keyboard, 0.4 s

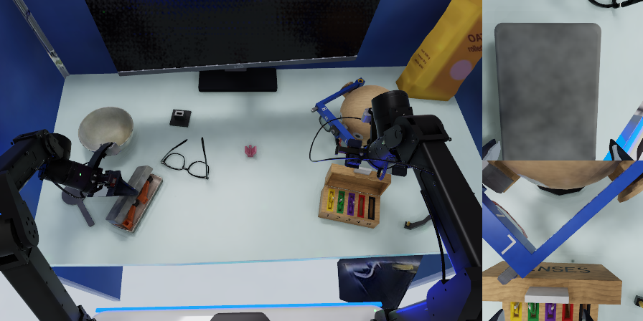R 283 700 358, 6 96 27, 98 0 -20, 53. L -283 809 334, 72 70 -3, 67 -70 -26, 78. Camera 864, 0 89 46, 100 0 0

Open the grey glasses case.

L> a18 r19 w1 j2
